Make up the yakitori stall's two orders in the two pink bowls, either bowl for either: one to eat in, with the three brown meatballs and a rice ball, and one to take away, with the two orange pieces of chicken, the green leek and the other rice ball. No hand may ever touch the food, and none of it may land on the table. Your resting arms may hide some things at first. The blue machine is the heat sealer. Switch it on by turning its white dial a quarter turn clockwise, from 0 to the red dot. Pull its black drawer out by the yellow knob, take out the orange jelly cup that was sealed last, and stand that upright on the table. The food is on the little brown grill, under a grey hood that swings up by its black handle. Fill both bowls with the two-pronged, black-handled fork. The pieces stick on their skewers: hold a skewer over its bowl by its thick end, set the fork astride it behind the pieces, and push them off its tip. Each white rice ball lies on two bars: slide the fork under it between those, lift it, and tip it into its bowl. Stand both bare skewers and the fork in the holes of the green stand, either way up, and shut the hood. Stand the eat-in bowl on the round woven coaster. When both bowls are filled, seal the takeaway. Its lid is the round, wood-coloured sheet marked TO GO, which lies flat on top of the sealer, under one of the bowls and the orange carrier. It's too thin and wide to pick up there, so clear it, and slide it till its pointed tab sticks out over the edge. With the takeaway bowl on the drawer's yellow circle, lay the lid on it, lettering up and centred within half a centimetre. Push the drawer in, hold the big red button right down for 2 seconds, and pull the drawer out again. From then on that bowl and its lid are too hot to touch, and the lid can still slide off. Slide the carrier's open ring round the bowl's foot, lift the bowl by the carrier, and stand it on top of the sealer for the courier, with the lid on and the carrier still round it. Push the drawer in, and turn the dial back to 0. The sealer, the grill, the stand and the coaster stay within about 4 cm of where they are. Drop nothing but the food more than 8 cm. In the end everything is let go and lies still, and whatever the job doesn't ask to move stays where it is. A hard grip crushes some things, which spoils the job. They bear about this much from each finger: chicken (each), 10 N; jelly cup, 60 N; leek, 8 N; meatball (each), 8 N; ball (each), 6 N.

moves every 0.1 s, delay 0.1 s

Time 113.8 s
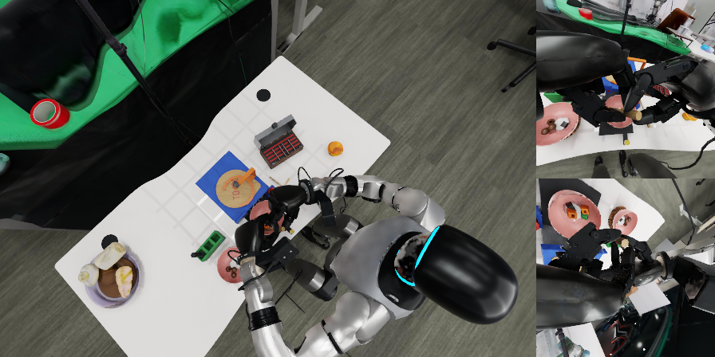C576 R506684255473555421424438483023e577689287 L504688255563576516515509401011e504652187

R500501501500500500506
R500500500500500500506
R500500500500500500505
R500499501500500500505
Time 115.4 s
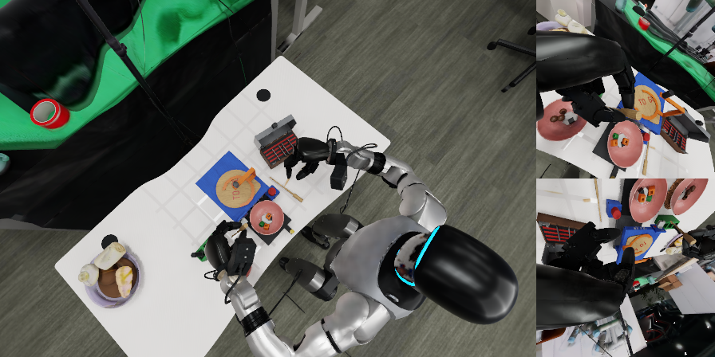C576 R517685296454574451412453511024e593682297 L474687256553557563574507433011e504656190

R505503523504509497505 L441500499509460487492
R503501515503505498505 L449502498507464488492
R502500509502503499505 L464504497505474491492
R502500508502502499505 L475505497504481493492
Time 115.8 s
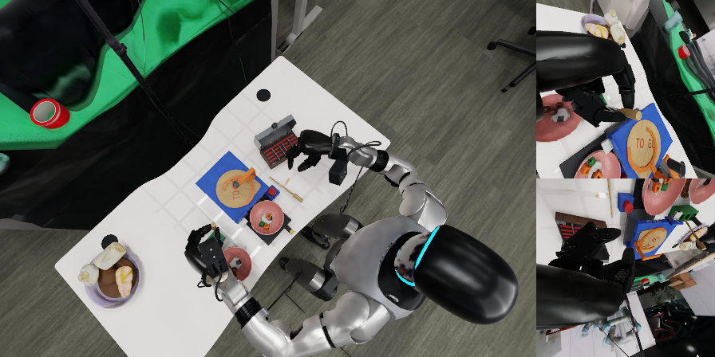C576 R518686300453576455412455515024e595681298 L456689256528543586596498471011e502660195

R502500507503502499500 L486502498502490497492
R502500507503502499500 L494499500501496499492
R501500505 L497497501
R500500503 L499496503
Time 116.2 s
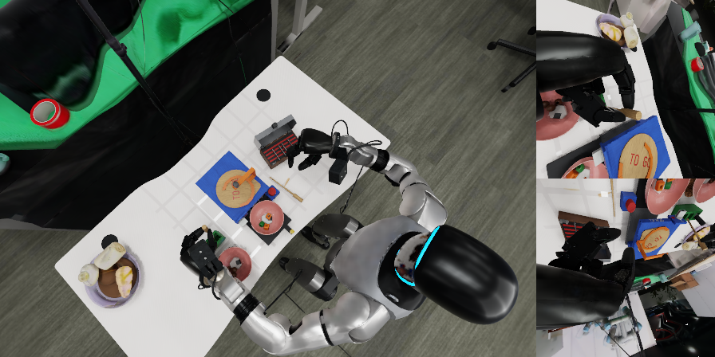C576 R518686301453577457412455515024e595681298 L453691255521541588598495479011e502661197

R500500502 L499496502
L500496503
L500498502
L500499502
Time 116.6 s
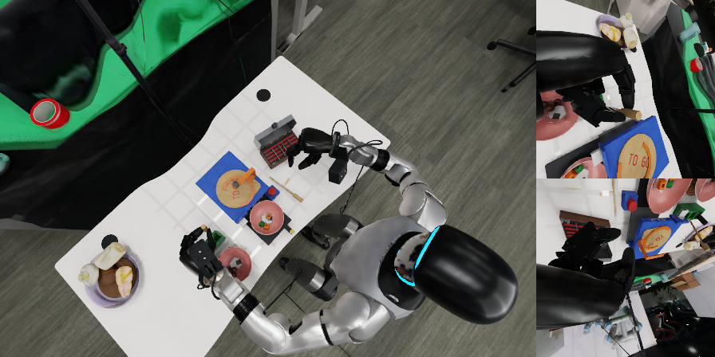C576 R518686302453577457412455516024e595681298 L452690255521541589598495479011e502661197

hold
hold
hold
hold
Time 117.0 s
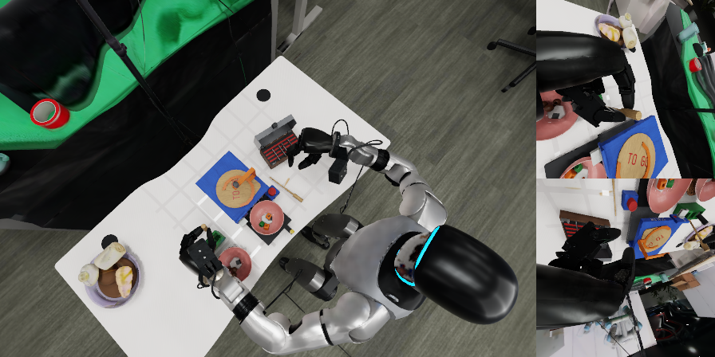C576 R518686302453577457412455516024e595681298 L453690255521541589598495479011e502661197

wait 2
L500505499
L500510499499500499492
L500514498
L500518496
L500519496
